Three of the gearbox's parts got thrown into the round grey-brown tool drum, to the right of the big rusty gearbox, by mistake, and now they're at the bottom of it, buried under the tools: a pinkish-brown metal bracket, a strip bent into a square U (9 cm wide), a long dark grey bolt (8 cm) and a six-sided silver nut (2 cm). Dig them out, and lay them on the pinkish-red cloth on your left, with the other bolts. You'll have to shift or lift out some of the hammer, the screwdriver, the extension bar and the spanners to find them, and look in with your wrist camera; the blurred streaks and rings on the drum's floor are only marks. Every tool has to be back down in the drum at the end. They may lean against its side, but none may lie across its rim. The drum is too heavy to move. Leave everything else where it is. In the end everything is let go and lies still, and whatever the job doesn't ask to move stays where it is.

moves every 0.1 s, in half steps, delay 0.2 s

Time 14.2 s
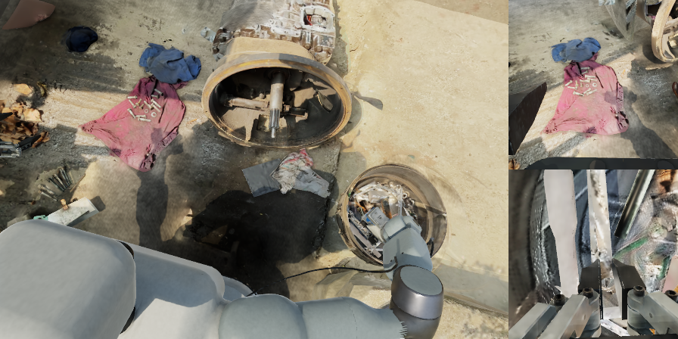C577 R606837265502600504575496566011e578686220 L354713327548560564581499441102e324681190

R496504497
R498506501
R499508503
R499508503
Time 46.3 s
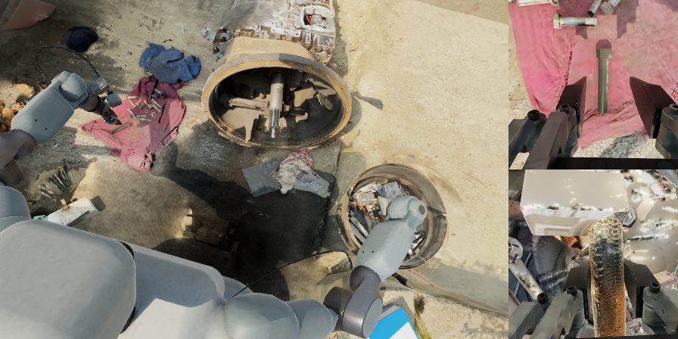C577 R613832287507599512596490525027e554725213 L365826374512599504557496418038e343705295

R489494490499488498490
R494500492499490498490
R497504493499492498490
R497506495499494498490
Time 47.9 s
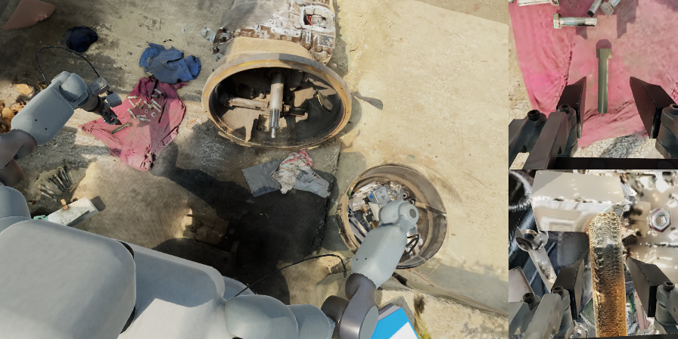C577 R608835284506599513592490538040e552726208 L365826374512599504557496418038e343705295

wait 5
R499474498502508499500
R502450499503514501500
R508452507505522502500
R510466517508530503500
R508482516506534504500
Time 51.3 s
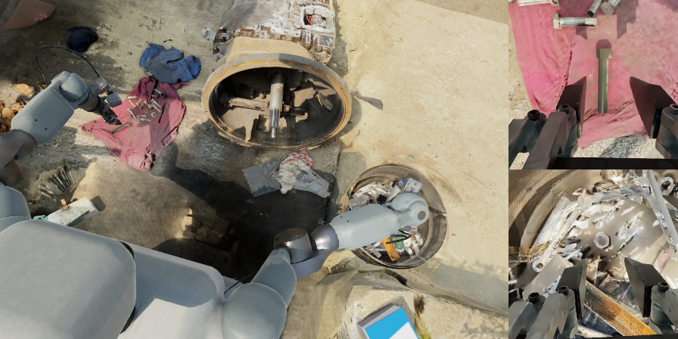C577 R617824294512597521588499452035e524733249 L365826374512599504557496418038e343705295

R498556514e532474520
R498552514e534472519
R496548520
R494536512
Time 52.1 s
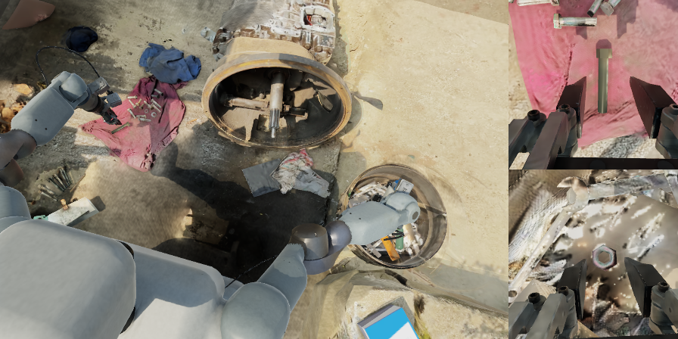C577 R619841297512597520588499452035e534728252 L365826374512599504557496418038e343705295

R500502504e508488512
R502500504501500502465e506488513
R497498508504500503465
R497500504500500500476
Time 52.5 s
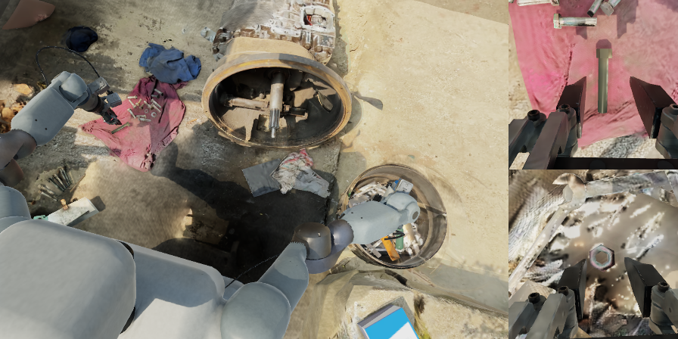C577 R619842297512597520588499452030e535726252 L365826374512599504557496418038e343705295

R500500500500500500480
R500500500500500500480
R500500500500500500480
R496472495
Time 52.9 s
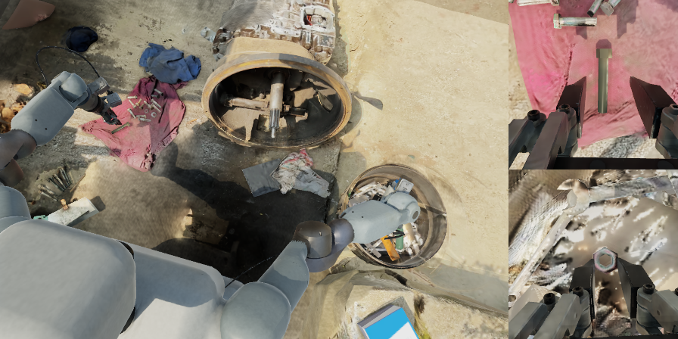C577 R619842298512597521588500452021e534726253 L365826374512599504557496418038e343705295

R492444488
R502420481503500496490
R513410476505502496490
R515400475511504495490
R511392481517502494490e460508513
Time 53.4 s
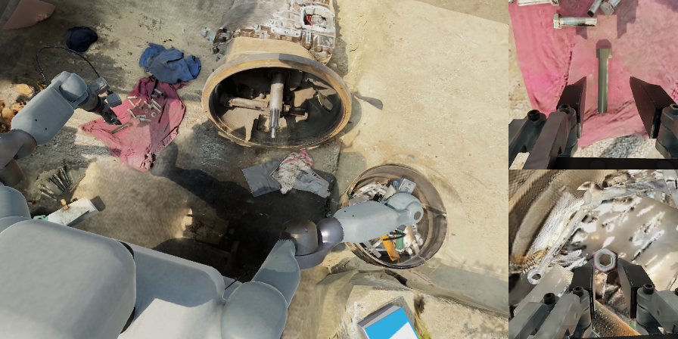C577 R616831296509597522588502453021e526729255 L365826374512599504557496418038e343705295

R511390477520502495490e468502516
R511384481522504496490
R514384478522504496490
R510388480522504496490
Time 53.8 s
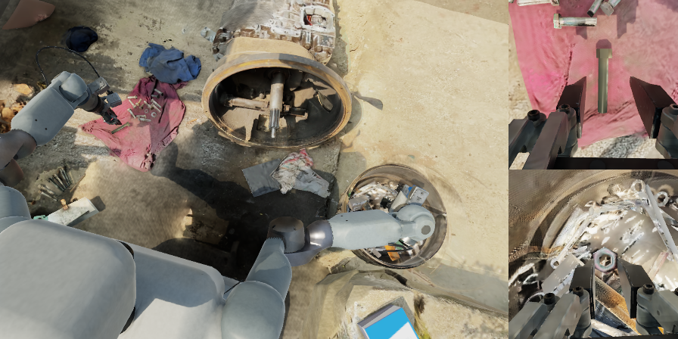C577 R616810293510593534588507453021e519731257 L365826374512599504557496418038e343705295

R508398479520504495490
R505408482518502496490e543298692
R502440499513502500490e549308672
R490460534518502505490e536370598
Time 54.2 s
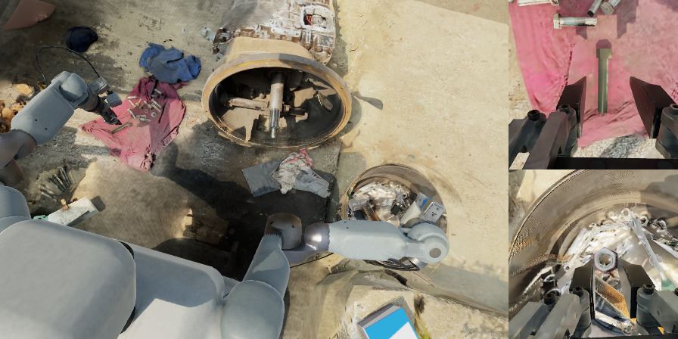C577 R618791287514589544588509453021e518728261 L365826374512599504557496418038e343705295

R486490527511502504490
hold
hold
hold
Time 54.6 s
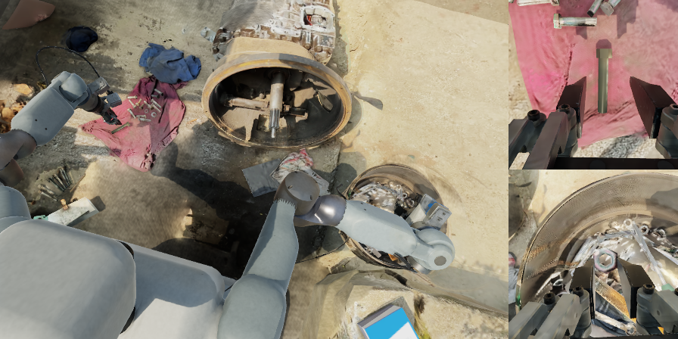C577 R617785289514585550587513453021e523707280 L365826374512599504557496418038e343705295

hold
R504498500e502502499
R511496495500500496490e502506495
R523492487500498491490e503516488
R532488478500498487490e504524480
R543482473499496483490e504530476
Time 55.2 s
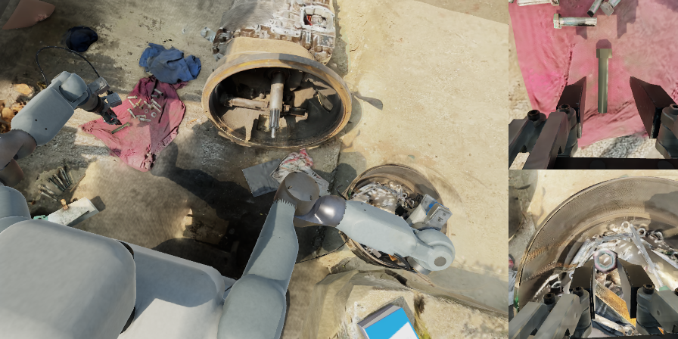C577 R619784289515585551588512454021e523708279 L365826374512599504557496418038e343705295

R548476470499494479490e503536470
R554470470499492474490e502542463
R554466470497492470490e502548457
R554458474496488469490e500550449
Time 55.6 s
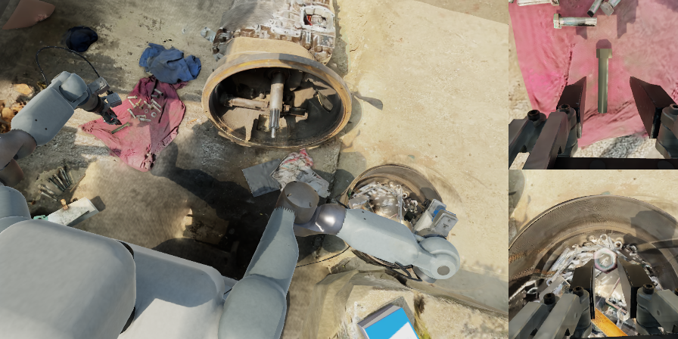C577 R627779285525581553590500457021e524714274 L365826374512599504557496418038e343705295

R550450480498484468490e503552441
R547444487497480466490e504552434
R534444497496476464490e499554429
R520442510498472463490e497552424
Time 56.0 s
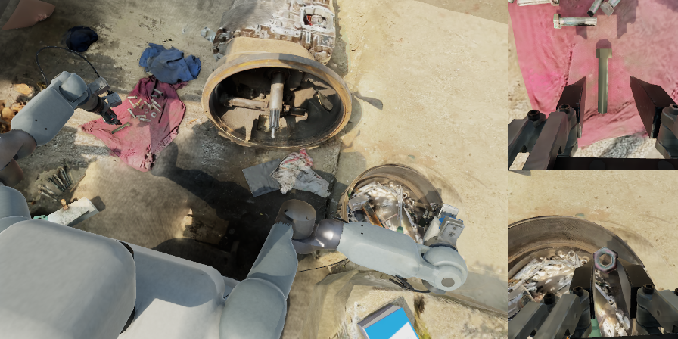C577 R638769282537574556592480466021e524724264 L365826374512599504557496418038e343705295

R505444520496468464490e498550417
R487448533497464466490e497546410
R466454545498460468490e497542406
R444466554500456471490e497538402
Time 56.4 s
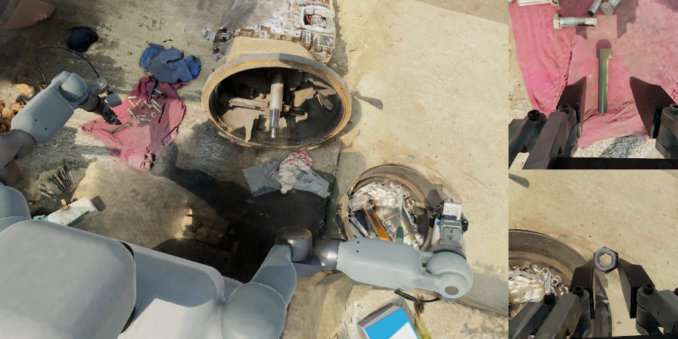C577 R641756287542563566589456485021e524734248 L365826374512599504557496418038e343705295

R422476559500452476490e497532397
R400490559499450480490e496524395
R378502556501448484490e496518393
R358514550502446490490e495512392
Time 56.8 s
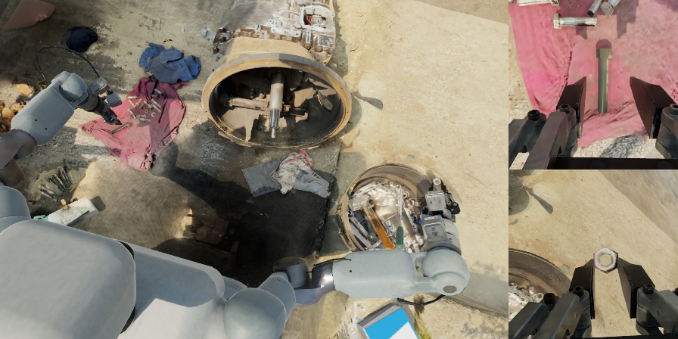C577 R628748299530553579579440511021e523741229 L365826374512599504557496418038e343705295

R344524539503446496490e496504393
R331530527504448503490e495498396
R322536512503448507490e495492396
R315536498504450513490e495486401
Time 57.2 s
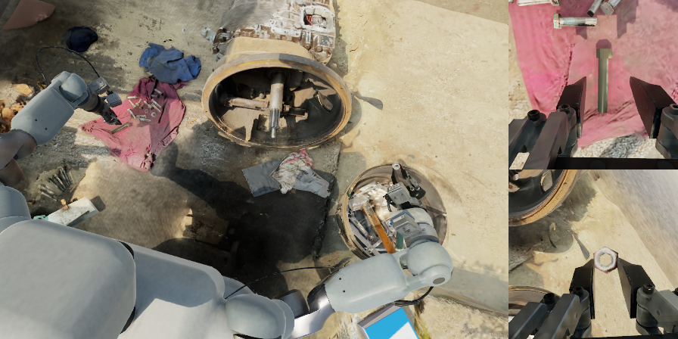C577 R597749310500548588566434536021e522743208 L365826374512599504557496418038e343705295

R316534482504454518490e494480403
R320530466506458522490e495476407
R328522456506460526490e496472413
R340516448503466530490e498468421
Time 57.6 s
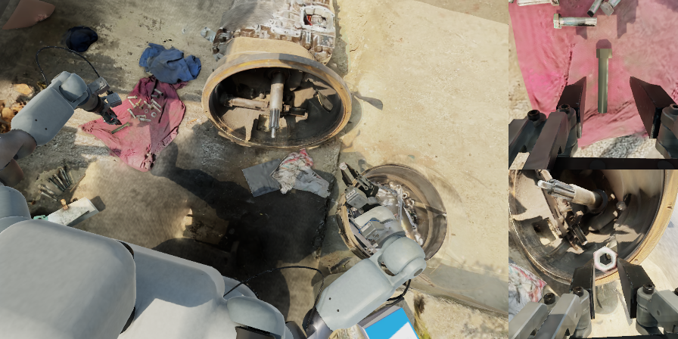C577 R560754309465540585558438553021e521740188 L365826374512599504557496418038e343705295

R353508442501470530490e498466426
R367500440501474530490e499466432
R383494441503478530490e500466440
R398490445501482530490e499466447
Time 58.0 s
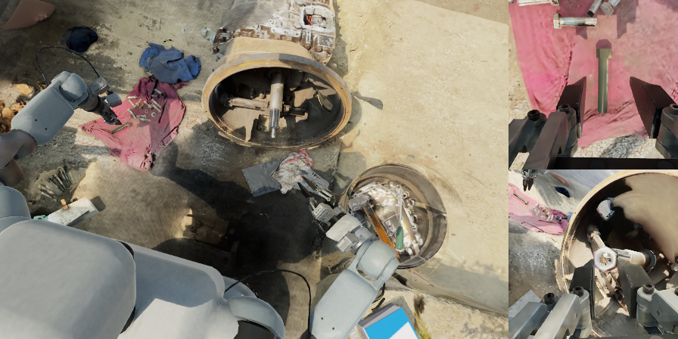C577 R528754299439525575557448564021e520734173 L365826374512599504557496418038e343705295

R413490448500486529490e500468453
R429488454500490524490e499472461
R443488459499492521490e500474467
R459488469500494518490e501480475
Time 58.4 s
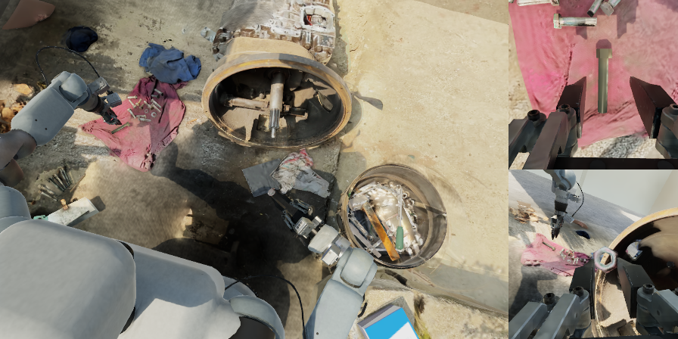C577 R509751289427509568559458569021e520728163 L365826374512599504557496418038e343705295

R472492478499496512490e501486484
R481500484497498508490e499490489
R490506489496500506490e498494492
R497510493
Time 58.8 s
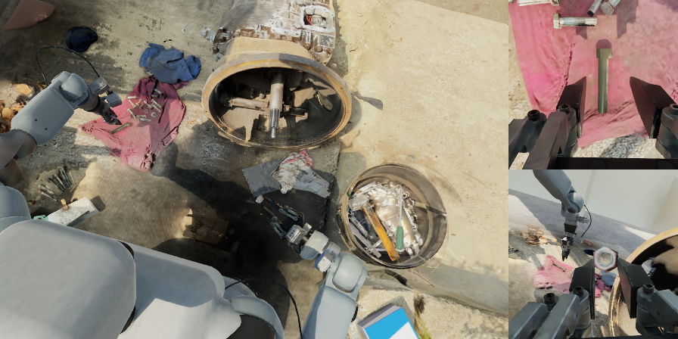C577 R502747284424501565560464571021e520725158 L365826374512599504557496418038e343705295

R499512494
R502512495
R501512493
R502512495
R502512495
R502512495
R502512495
R502512495
R502512495
R502512495
R502512495
R502512495
R502512495 L519504493498500496500e501504497
R502512495 L570512466492500484500e506512495
R502512495 L646524426484502468500e513526489
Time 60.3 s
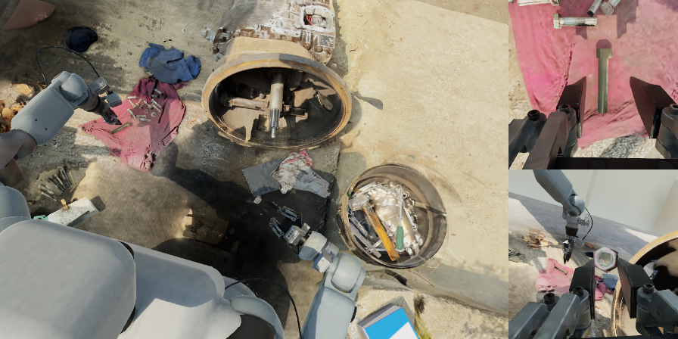C577 R501747284424500565560464571021e520724158 L365826374513599504557496418038e343706295

R502512495 L712524387476502454500e521540483
R502512495 L759508352466502443500e526552476
R502512495 L784476324459502433500e532558469
R501512493 L674478386474502459500e519536480
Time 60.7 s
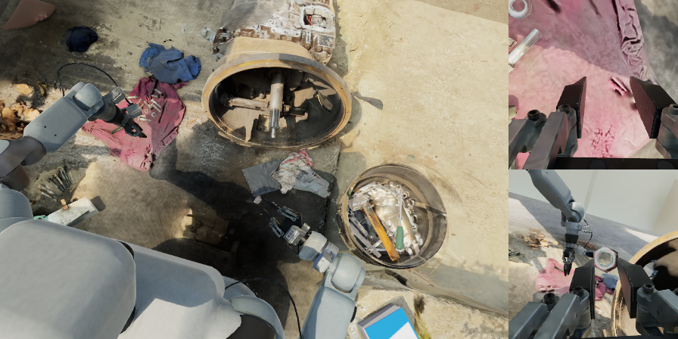C577 R501747284424500565560464571021e520724158 L397829357538592491553471421038e345710293

R501512493 L670452379470502457500e518538473
R502512495 L721396346456496437500e523548460
R502512495 L670426372469502453500e520540468
R502510495 L648400378469500453500e520538464
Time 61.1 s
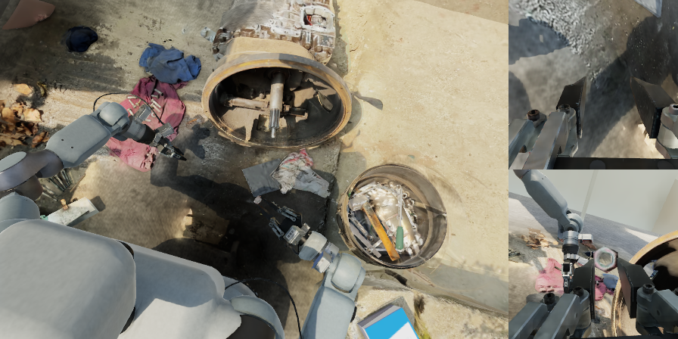C577 R501747284424500565560464571021e520724158 L440819330569567472536435433038e349719287

R502510495 L661340374455494437500e519544451
R502512495 L682294342444498425500e532556438
R502512495 L635292380447496430500e531550439
R502510495 L585308422454494440500e522538445
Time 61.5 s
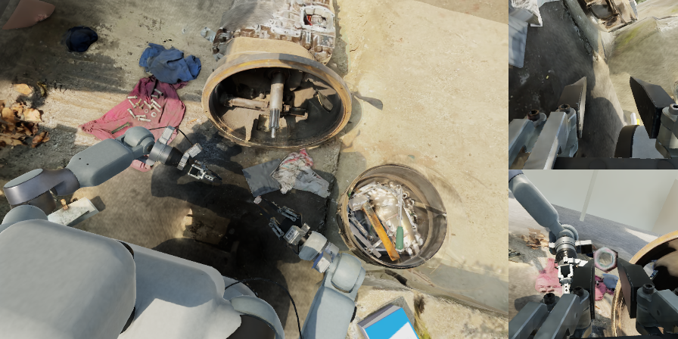C577 R501747284424500565560464571021e520724158 L475791304589522460503410457038e354728279

R502510495 L553338448461496450500e519530451
R502512495 L529378468471496463500e515522462
R502512495 L513428485483496479500e508512476
R502510495 L504472494494498492500e504506489
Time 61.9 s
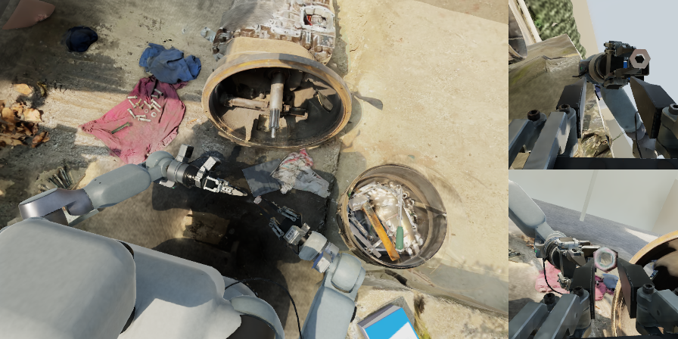C577 R501747284424500565560464571021e520724158 L491755289589472464466407486038e359736269

R502510495 L502492499
R502512495
R502512495
R502512495
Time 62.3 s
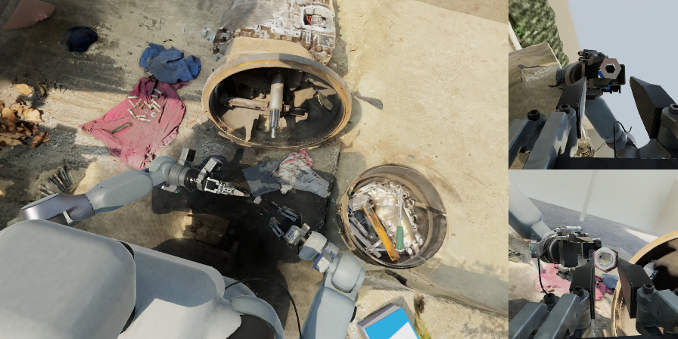C577 R501747284424500565560464571021e520724158 L492749288588465467460409490038e360737266

R502510495
R502510495
R502512495
R502512495
R502512495
R502510495
R502510495
R502512495
R502512495
R491516500
R484522503
R500500500500500500490
R500500500
R504496505
R504500505
R506498504
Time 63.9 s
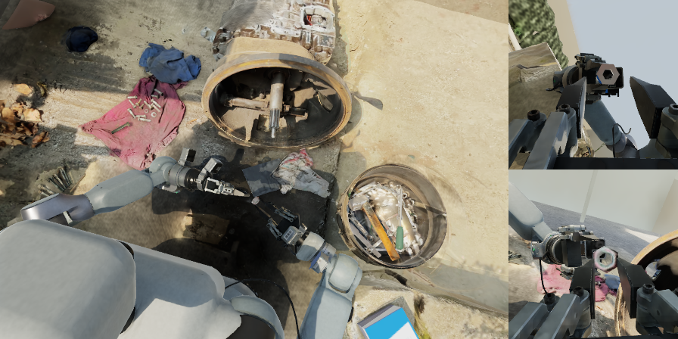C577 R499748283424500565561466572021e519724158 L492749288588465467460409490038e360737266

R504498503
R504498503
R503498501
R503496501
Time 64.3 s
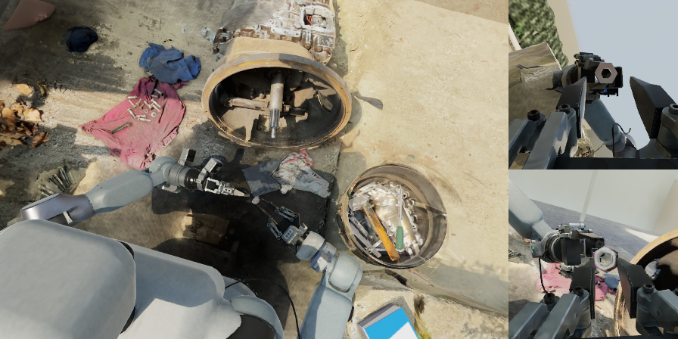C577 R499748284424500565561465571021e520725158 L492749288588465467460409490038e360737266

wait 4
R501498506 L504496503
R499498512 L505494506
R498498510e521490497 L504494505e497486530
R491498509e522486496 L503496507e495482540
R487500504 L503502501
R486498507 L505500502
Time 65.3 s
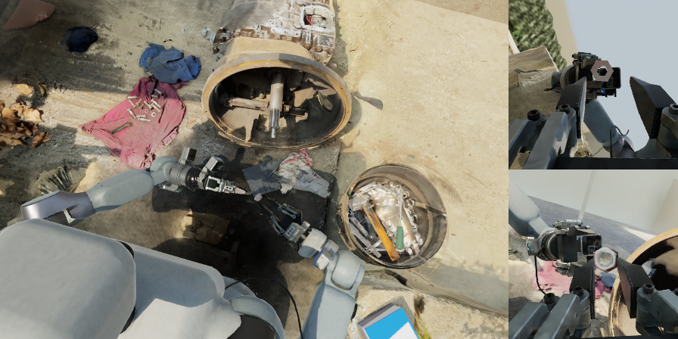C577 R501748286424501565560464571021e522724159 L493748289588464468459409491038e360736268

R487496511 L504498505
R487496511 L504496505e499484534
R487496506e508496498 L504498503e497480539
R487496506e510494497 L502502499
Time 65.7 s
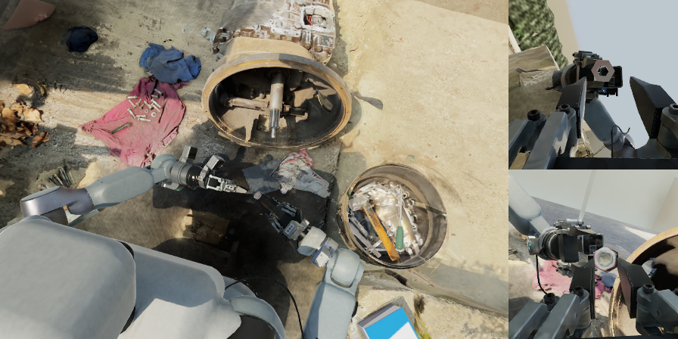C577 R501748287424501565560464571021e524724159 L494747290588464468460409491038e359735271

R487496506 L503500501
R486496507 L503498505
R486496509 L503496505e501486526
R486496509 L505496506e501484530
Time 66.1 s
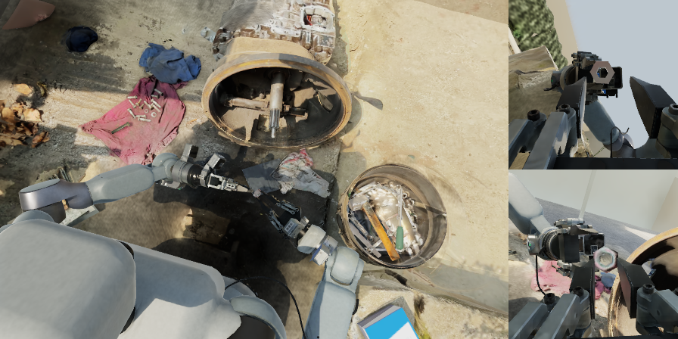C577 R500747289424501565560464571021e525724160 L495746290588465468460409490038e359732276

R487494511 L504500503
R487494511 L504500503
R487496506
R487498502 Le501490517
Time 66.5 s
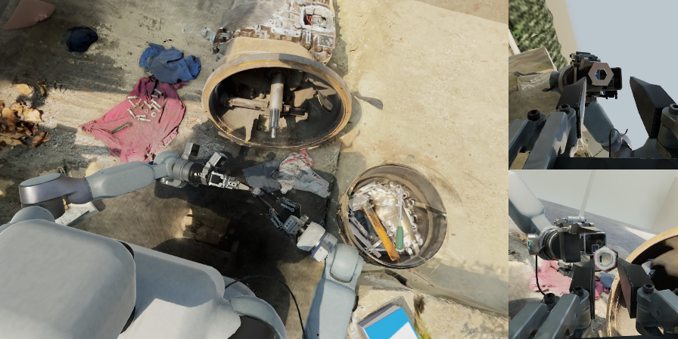C577 R500747290424501565560464571021e526724161 L496745292588465468460409490038e359730280

R488498499 Le501490517
R489498501 L497506499
R491498500
R496498500
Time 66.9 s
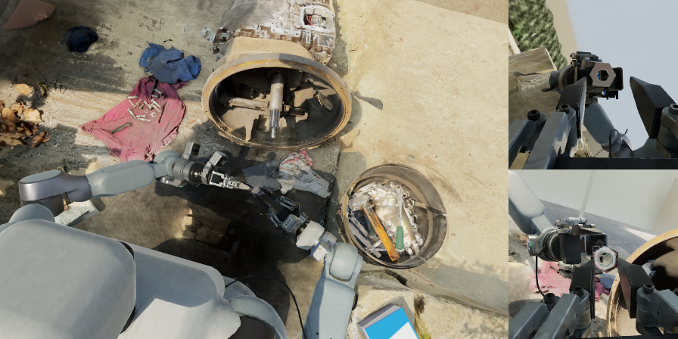C577 R499747291424501565560464571021e526725161 L496745292588465467460409490038e359729281

hold
hold
hold
hold
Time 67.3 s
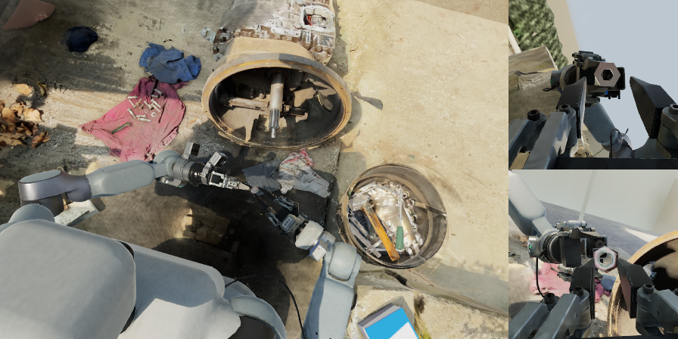C577 R499746291424500565560464571021e526725161 L496745292588465467460409491038e359729281

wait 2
L504498500
L508496498
L510496497
L511492495e508494516
L511494495e507492519
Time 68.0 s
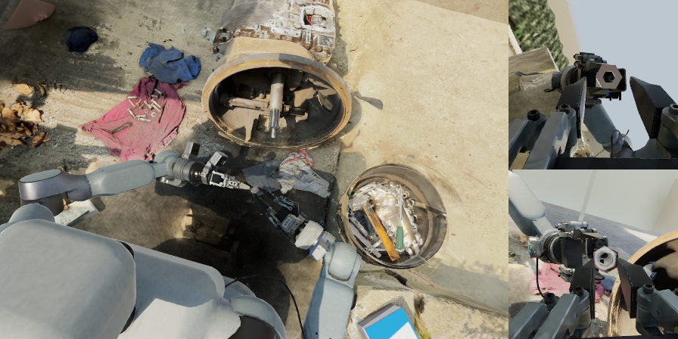C577 R499746291424500565560464571021e526725161 L496745292588465467461409490038e359729282

L510496493
L508498494
L509494496
L507494497
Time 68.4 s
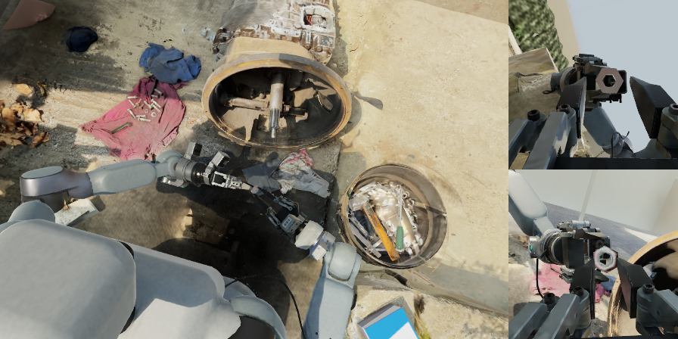C577 R499746291424500565560464571021e526725161 L498745291588465467460409490038e360728284

L505496497e505494515
L505496496499502498462e504492513
L502500495502502499462
L501502497500500500474
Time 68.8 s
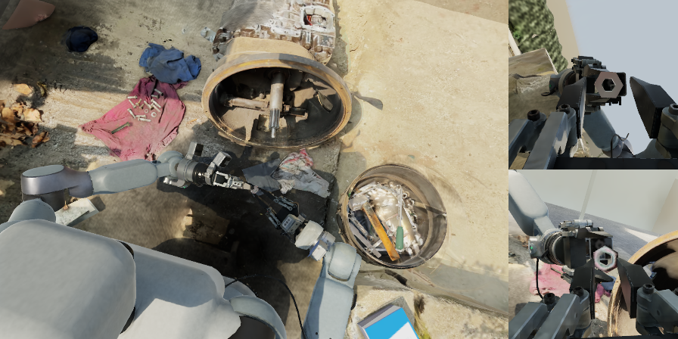C577 R499746291424500565560464571021e526725161 L499744291588465468460409491033e360728285

L501500497500500500477
L501500497500500500477
L501500497500500500477
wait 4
R500500500497500499517
R500500500497500499517
R500498500500500500515
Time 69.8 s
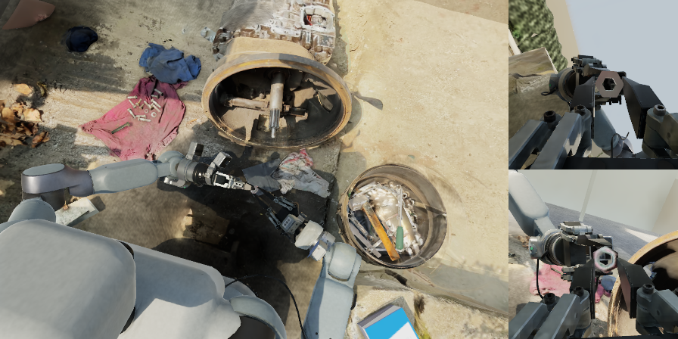C577 R498746291424501565560465572021e526725161 L499744291588465467460409490024e361727286

hold
hold
hold
hold
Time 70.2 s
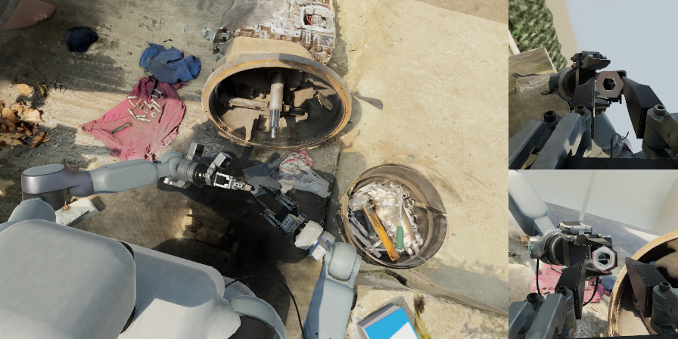C577 R498746291424501565560465572037e526724161 L499744291588465467460409491024e361727286

R519488493
R535476485
R534452497501500497505
R523432511499500498505
R517422516502500499506
R514428515
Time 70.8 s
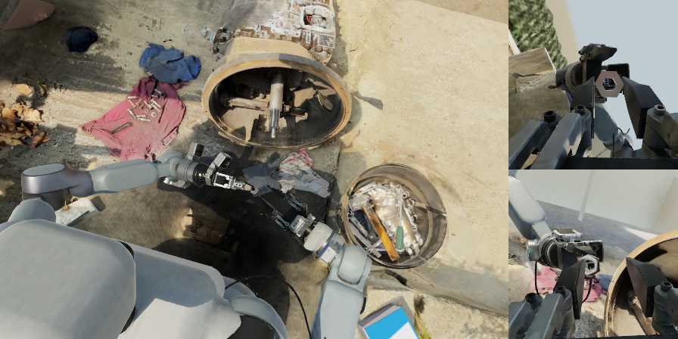C577 R504740290424501565561466572039e530721160 L499744291588465467460409491024e361727286

R506458508e526482499
R501484502e517486499
hold
hold
